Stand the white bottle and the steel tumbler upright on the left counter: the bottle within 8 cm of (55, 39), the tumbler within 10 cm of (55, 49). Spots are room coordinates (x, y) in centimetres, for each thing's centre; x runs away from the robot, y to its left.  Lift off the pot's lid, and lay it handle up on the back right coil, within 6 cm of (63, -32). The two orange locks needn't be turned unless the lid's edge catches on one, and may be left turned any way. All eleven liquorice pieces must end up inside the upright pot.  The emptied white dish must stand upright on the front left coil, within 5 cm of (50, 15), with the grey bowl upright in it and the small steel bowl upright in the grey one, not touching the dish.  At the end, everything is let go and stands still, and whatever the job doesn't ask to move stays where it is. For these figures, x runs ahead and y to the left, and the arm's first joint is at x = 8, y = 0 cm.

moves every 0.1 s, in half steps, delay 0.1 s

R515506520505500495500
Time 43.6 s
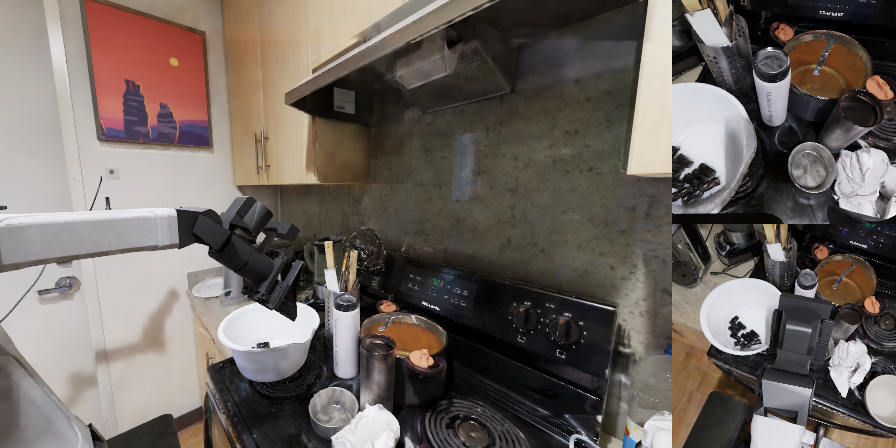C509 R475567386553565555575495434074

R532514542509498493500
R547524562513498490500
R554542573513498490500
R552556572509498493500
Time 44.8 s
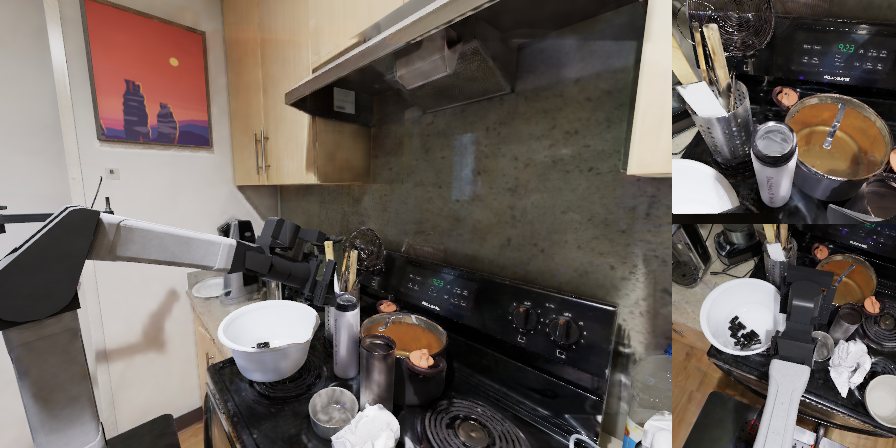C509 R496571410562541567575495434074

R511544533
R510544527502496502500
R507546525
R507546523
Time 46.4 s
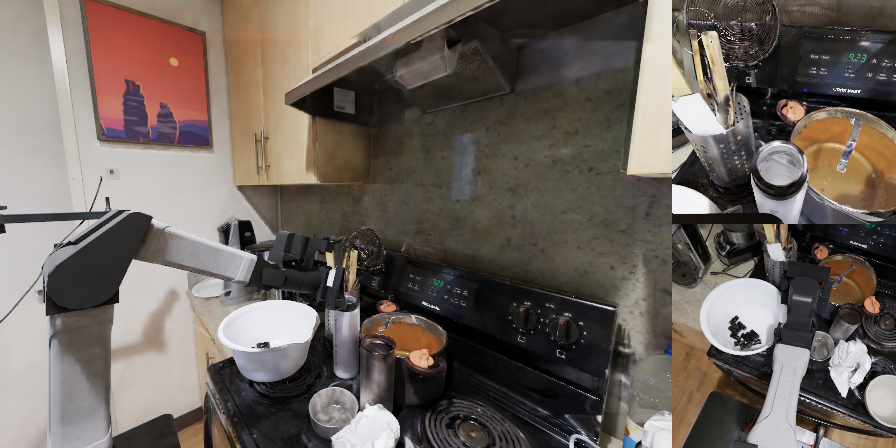C509 R501576419563534570575496435074

R494512499
R495512497
R495512497
R495512497
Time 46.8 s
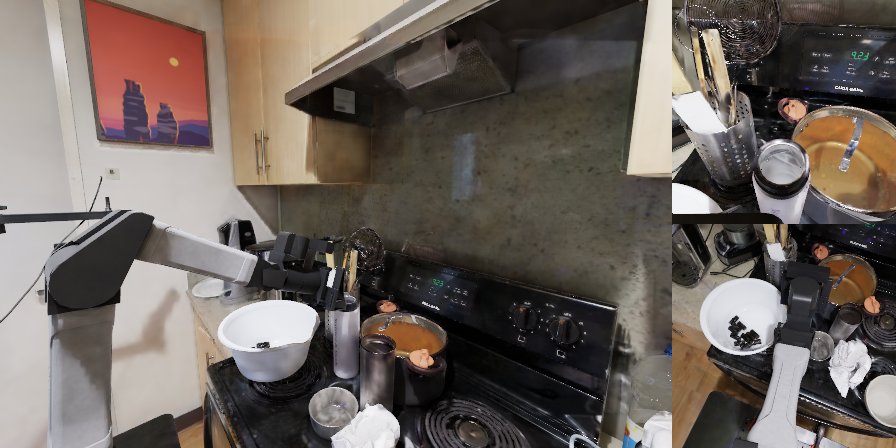C509 R501576419562535570576496435074

R497510496
R497508496
R497508496
R499506496
R499506496
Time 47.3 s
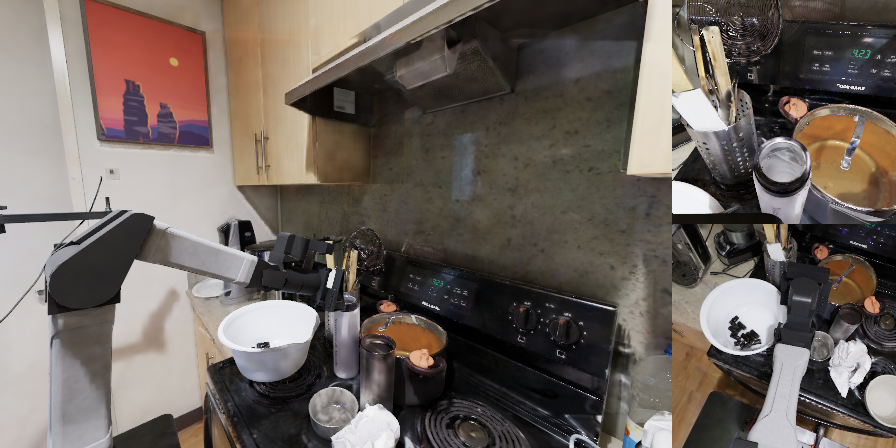C509 R501577419562535570576496435074

R500504498
R500504498
hold
hold
hold
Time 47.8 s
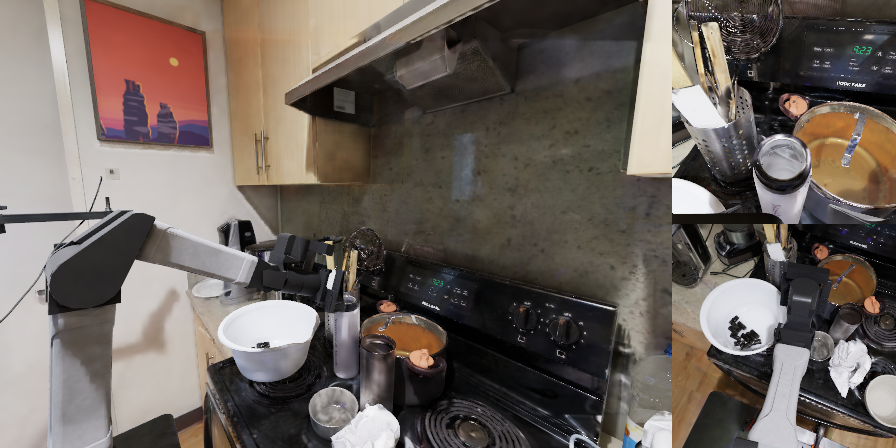C509 R500578419561536570576496435074

hold
hold
R517506518
R529514536
R531510536
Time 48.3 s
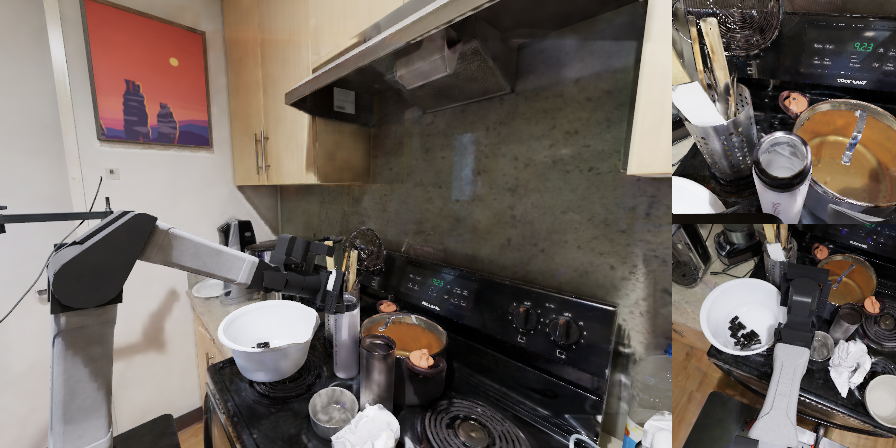C509 R501581419561538569576496435074

R534490542507500493500
R534466542511500490500
R539456547513500488500
R534456542513500488500
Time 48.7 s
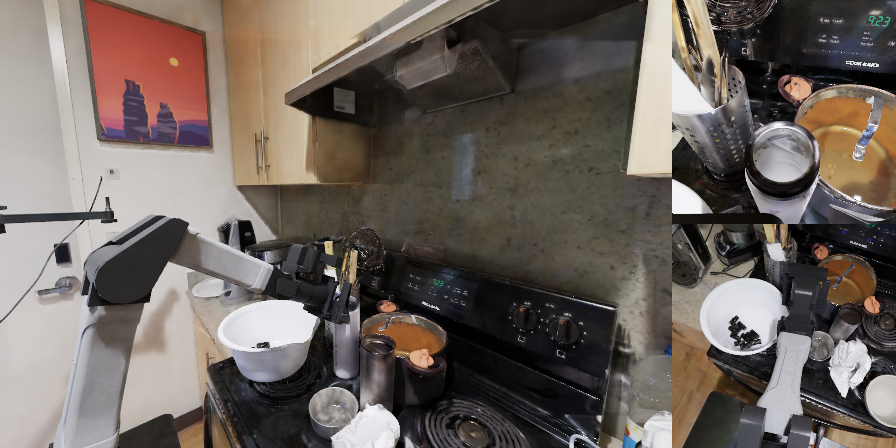C509 R504588423559543568576496436074

R529462534513500488500
R527464533511500490500
R529462534513500488500
R529458534513500488500
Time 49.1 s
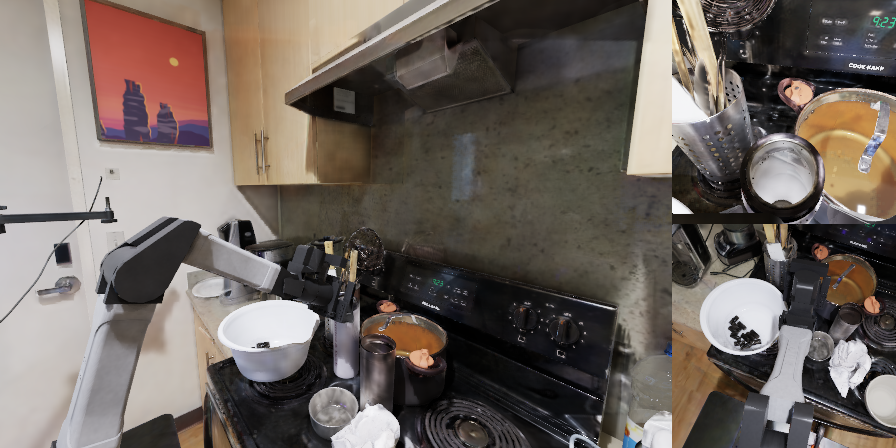C509 R507589426559543568576496436074

R527458533513500488500
R529456532513500488500
R526456531513500488500
R522456525513500488500
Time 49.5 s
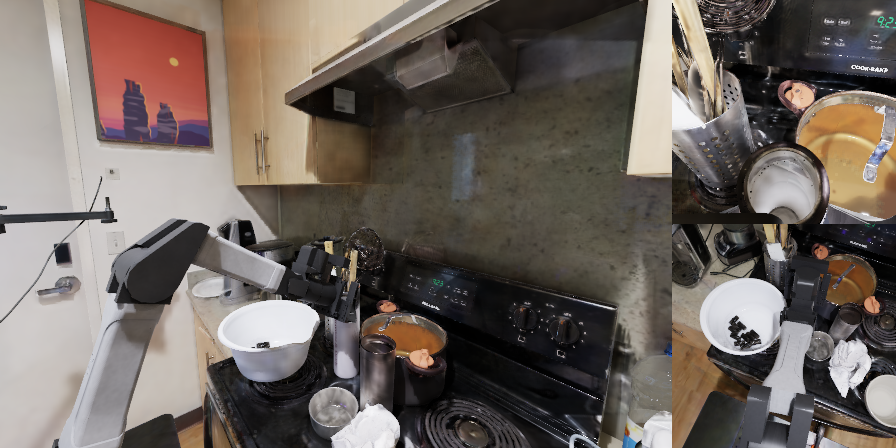C509 R508590428559543568576496436074

R519456522513500488500
R519454520513500488500
R517454520513500488500
R517454520513500488500
R519454520513500488500
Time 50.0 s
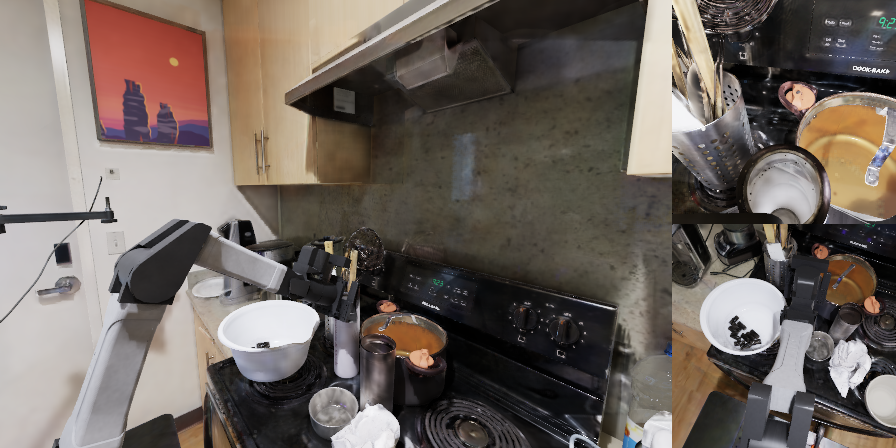C509 R509590429559543568577496436074

R517458520511500488500
R512468515509500491500
R507484507
hold
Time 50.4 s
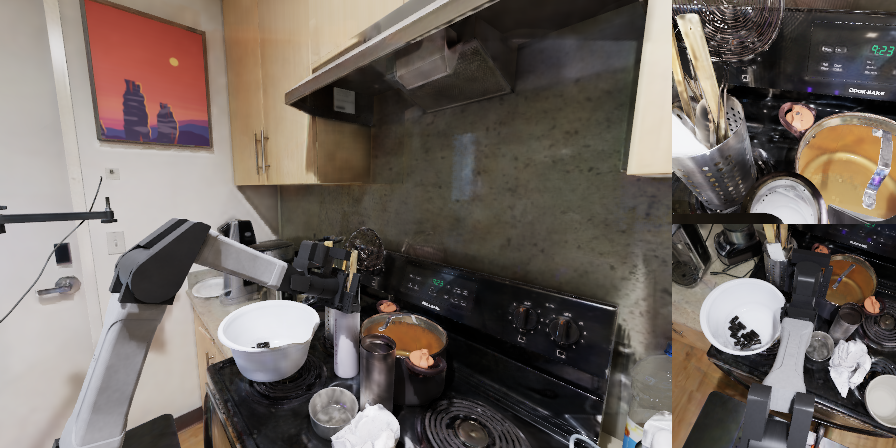C509 R511584431561536571576496436074

R498506498
R498506498
R498506498
R498506498
R498506498
R498506498
R498506498
R498506498
R498506498
R498506498
R500506498
R499506496
R499504496
R499504496
R499504496
R499504496498500502460
R499504496498500502460
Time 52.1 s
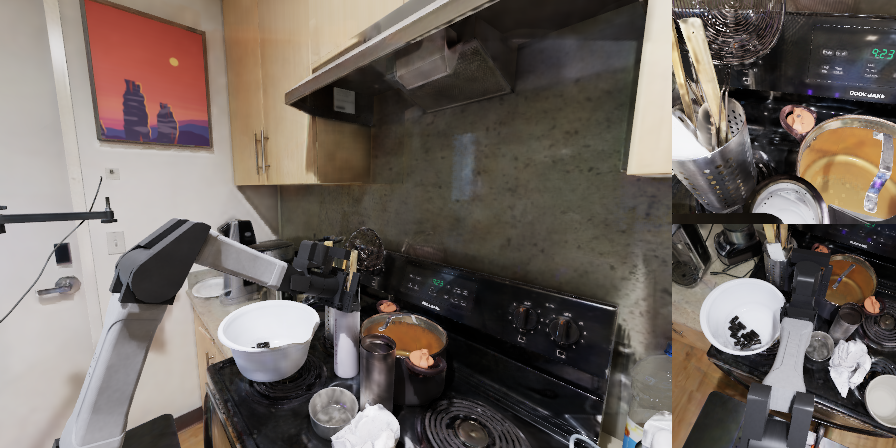C509 R511584432561535571577496436070

R499504496498502502460
R499504496498502502460
R499504496498502502460
R496482501
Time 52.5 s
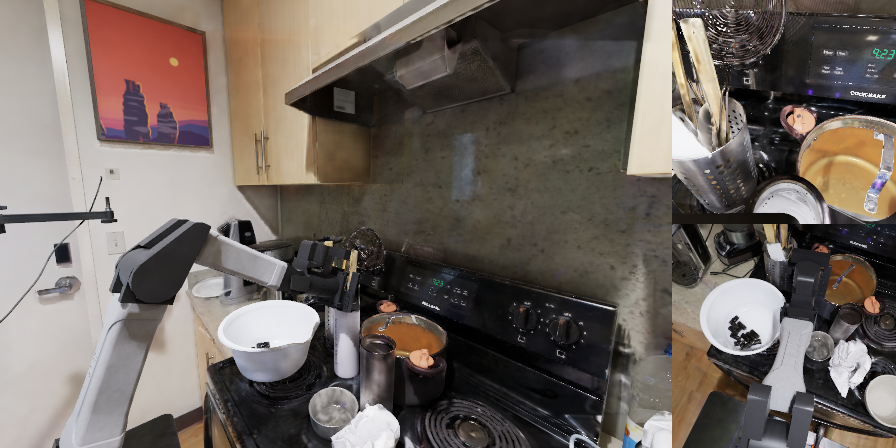C509 R511584432561535571577496436066

R495462505
R493436509
R492412513
R491372519505502495490
R494334527511502490490
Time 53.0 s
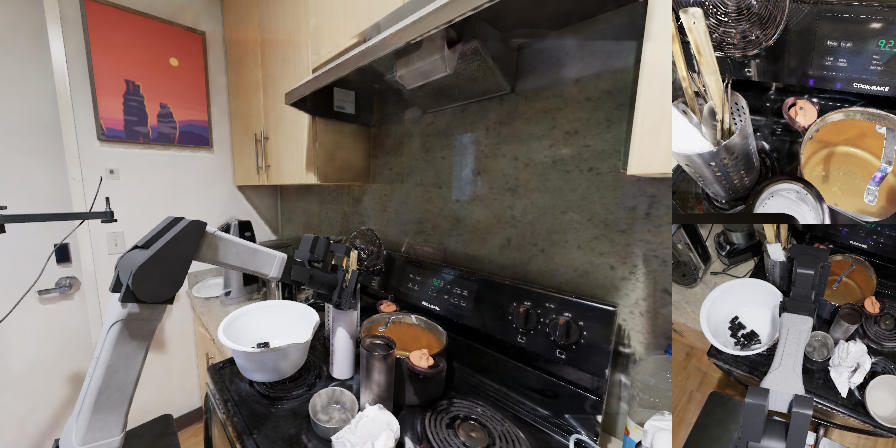C509 R509582432559543569577496437066

R501348524515502488490
R502336512516502488490
R499342494513504490490
R495332476509504493490
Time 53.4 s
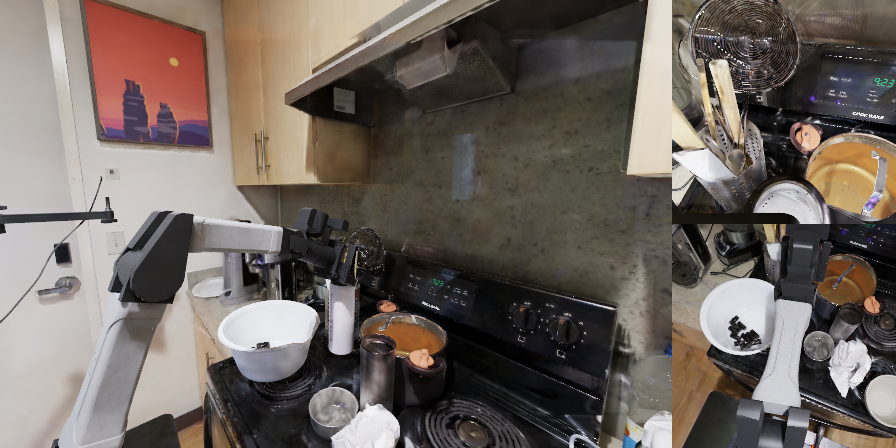C509 R508566435558542570578496438066

R500356482513504490490
R499354476513504490490
R496376472509502495490
R496374468509502495490
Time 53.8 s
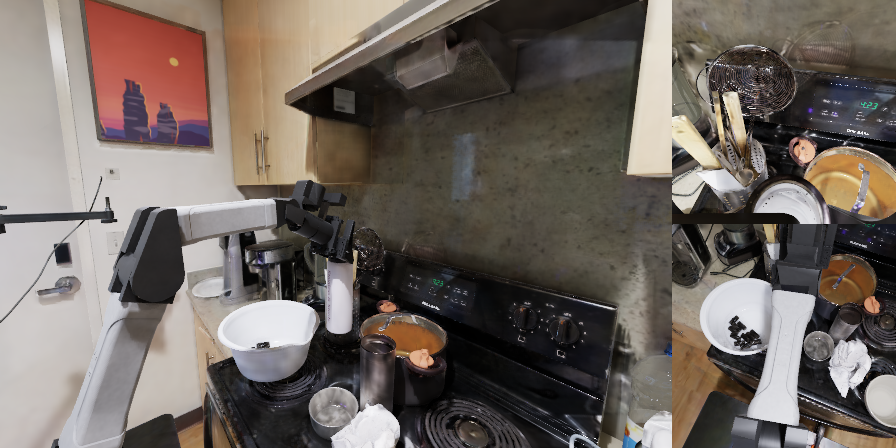C509 R506550433558541570578496438066

R503394477513502492490
R506424483511502492490
R505454491509500495490
R506462497509500495490
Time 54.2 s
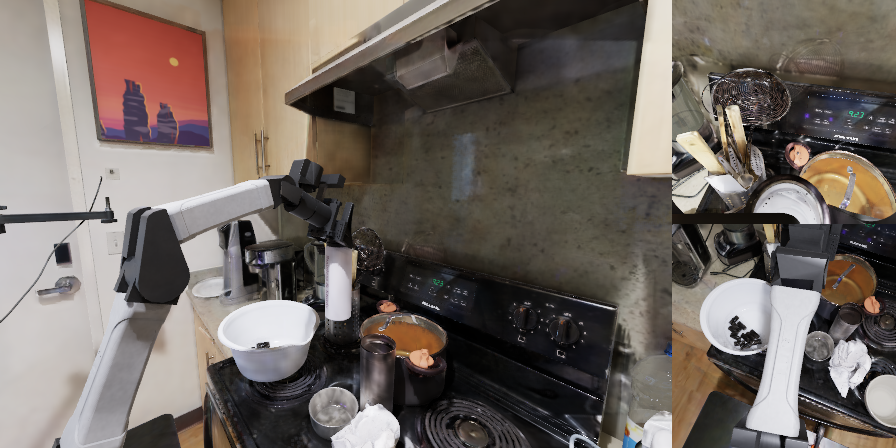C509 R506540429559541569577496437066

R508452501513500490490
R508442501515500488490
R508440503516500488490
R508442503515500488490
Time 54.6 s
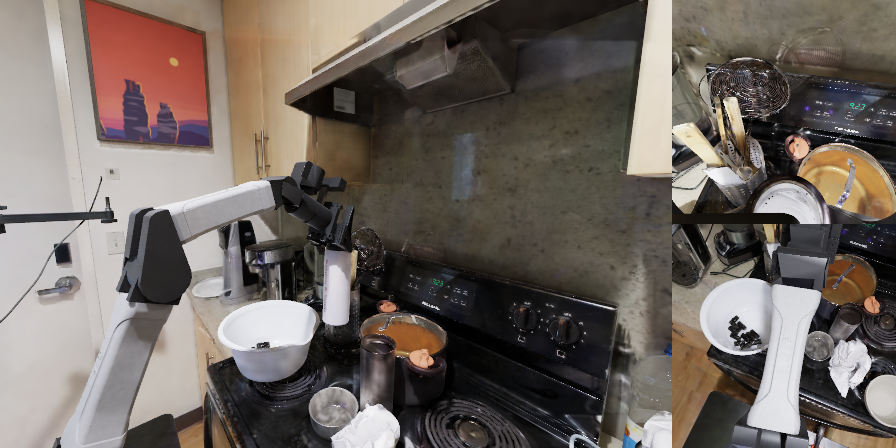C509 R506542429558544568577496437066

R506452503513500490490
R503462504511500490490
R501474504507500495490
R498484500
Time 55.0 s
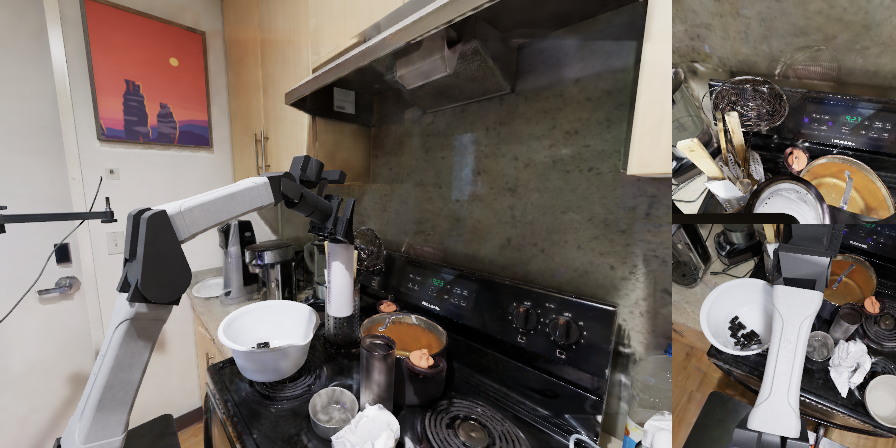C509 R507537429560538570577496436066

R496490499
R496492499
R496492499
R496492499
R496492499
R496492499
R498492498
R498492498
R496494499
R498498498
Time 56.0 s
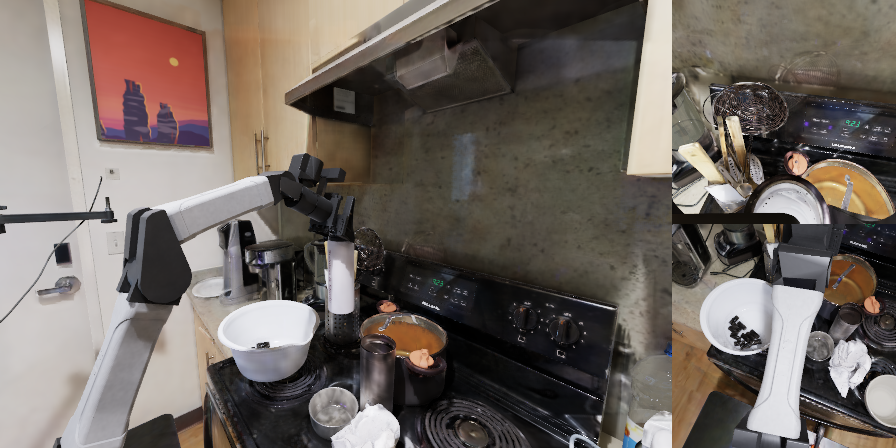C509 R507536430560537571577496436066

hold
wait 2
R471498508500496500490
R446498517500492500490
R422500523500488500490
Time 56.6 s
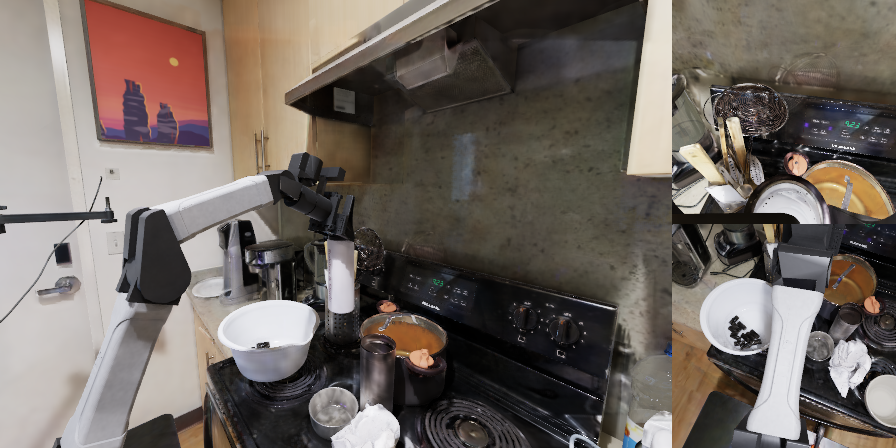C509 R506535429560536571577496437066

R408508535498486500490
R416518538498488502490
R428526536496492503490
R436532531494496503490
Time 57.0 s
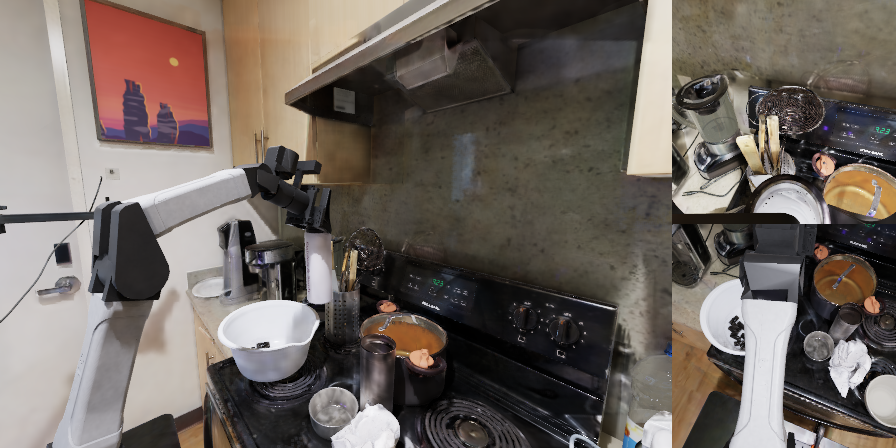C509 R490530434552534578584497445066

R441532528494496501490
R435528529494496501490
R431522529496494501490
R435520529496496501490
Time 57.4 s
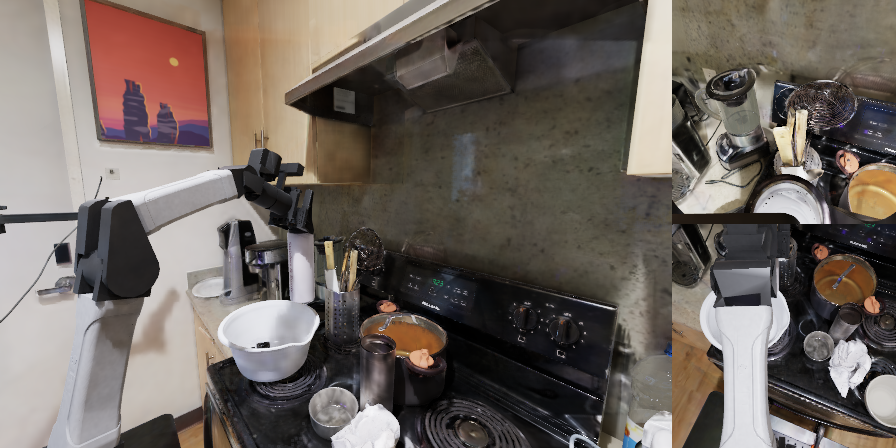C509 R477531439547535581587497451066

R431522529496496501490
R431526529494496501490
R435528529494496501490
R433530529494496499490
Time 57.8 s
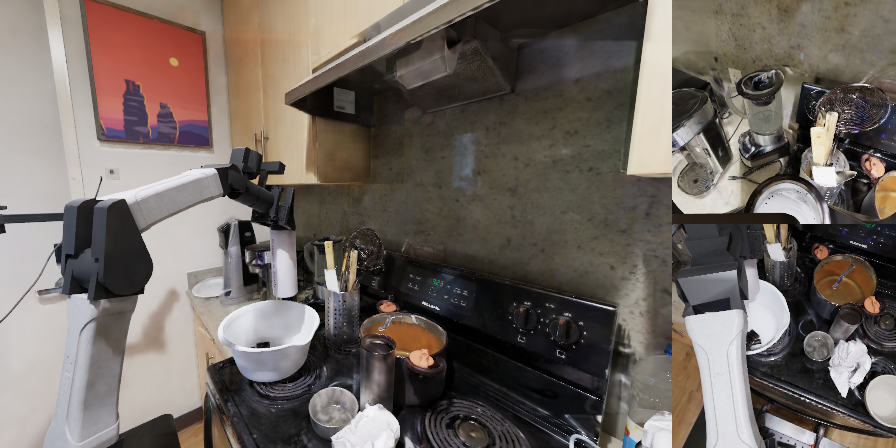C509 R464530444541534585591497458066

R433530529492496499490
R435530529492496499490
R434530531492496501490
R434532533492496501490
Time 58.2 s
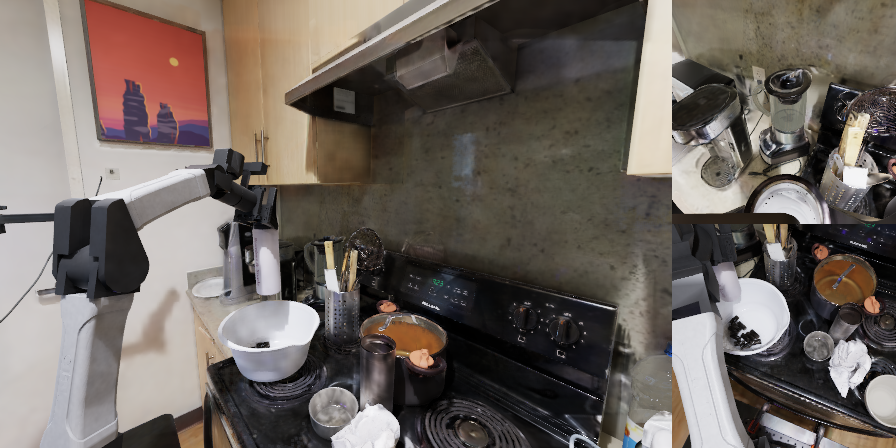C509 R450530449535534588593497464066

R438532535492496499490
R435538541492496499490
R436548547490496499490
R439558553488496500490
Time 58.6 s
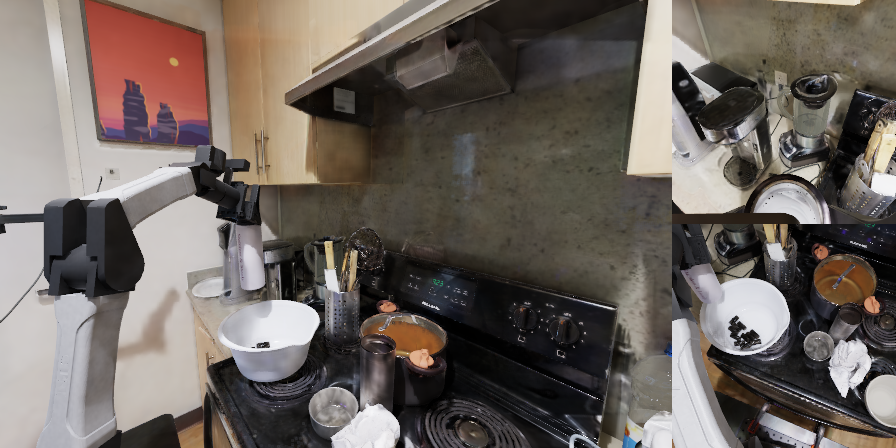C509 R437527452528531591596498471066

R438570561486496500490
R436576563484496498490
R440576563484496498490
R442584566486496498490
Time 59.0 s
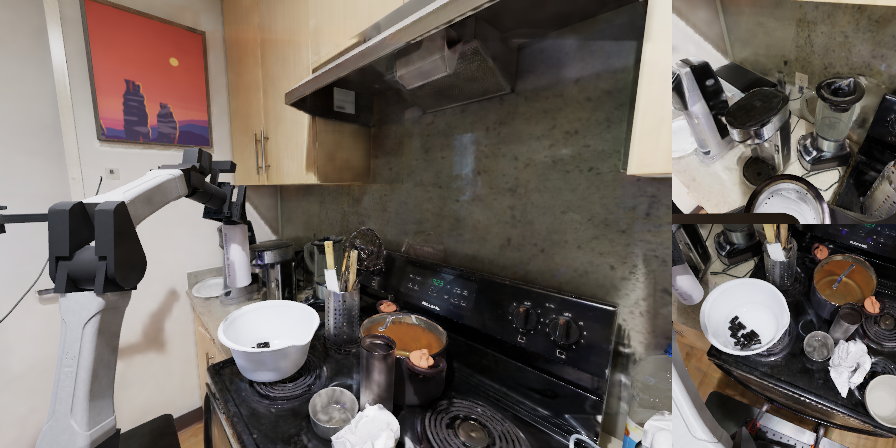C509 R424528458522530593597498477066

R449592568486496498490
R457596568485498496490
R474606578488498498490
R489610582492498497490
